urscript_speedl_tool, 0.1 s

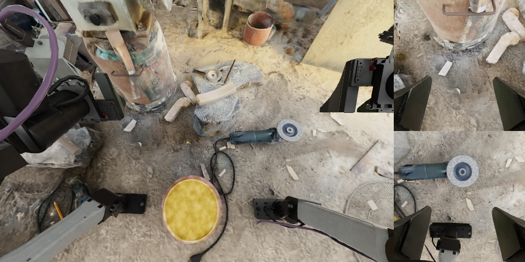R 360 292 170, 1 88 47, 100 0 -2, 87. L -251 297 198, -4 52 86, 100 6 1, 87. Camera 612, -2 94 35, 100 2 0

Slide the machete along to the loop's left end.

speedl(in_tool([0.000, 0.000, 0.000, 0.00, 0.00, 0.00]), a=5) # right
rq_move(0) # right
speedl(in_tool([0.001, 0.073, -0.001, 0.02, 0.43, 0.02]), a=5) # left
rq_move(0) # left
